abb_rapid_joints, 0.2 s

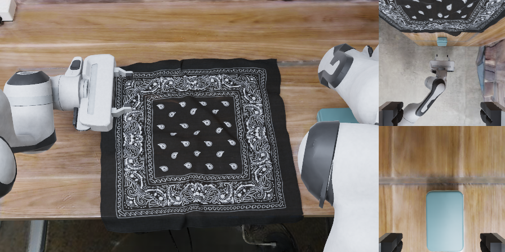R joints 6 28 -27 -117 22 141 99, 561 -464 137, 3 1 -100, -100 0 -3, 76. L joints 31 32 -23 -116 -74 94 9, 556 133 230, 0 -100 0, 100 0 -1, 78. Camera 17 -3 1134, 44 -1 -90, -3 -100 0
T_ROB_R: MoveAbsJ [5.6,27.8,-27.1,-116.8,21.8,141.0,99.4], vmax, fine, tool0;
T_ROB_R: g_MoveTo 75.9;
T_ROB_L: MoveAbsJ [30.8,32.5,-22.8,-116.0,-74.1,93.6,9.4], vmax, fine, tool0;
T_ROB_L: g_MoveTo 77.5;

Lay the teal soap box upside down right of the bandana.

T_ROB_R: MoveAbsJ [6.8,27.5,-28.4,-117.0,19.6,139.8,100.6], vmax, fine, tool0;
T_ROB_R: g_MoveTo 77.7;
T_ROB_L: g_MoveTo 78.0;
